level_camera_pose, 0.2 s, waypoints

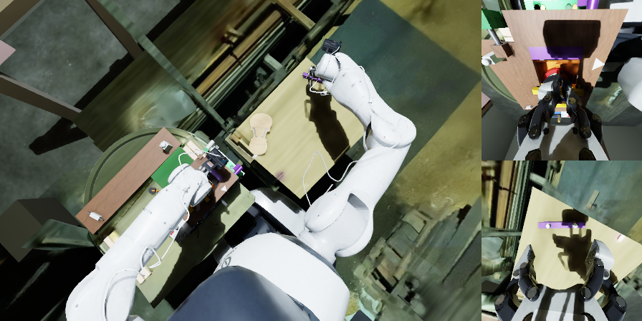R 356 1015 483, 13 92 36, 95 -1 -31, 101. L -127 897 9, 3 100 3, 74 0 -67, 0. Camera 1132, 0 99 10, 100 0 0
R589754371513592536595499469101 L468724252503600503574500433000

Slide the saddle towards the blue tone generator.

R589754371513592536595499469102 L469727253500600501574500433000
